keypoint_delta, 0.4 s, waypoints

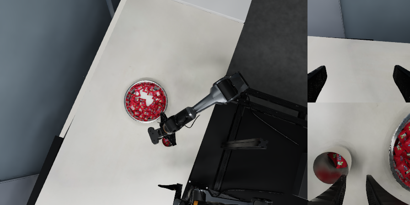R 66 1342 95, -7 100 -4, -36 2 93, 30. L 25 1124 -192, -90 37 21, 23 1 97, 100. Camera 1463, 0 98 17, 100 0 0

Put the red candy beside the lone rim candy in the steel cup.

R441520656488501511534500508 L500500500
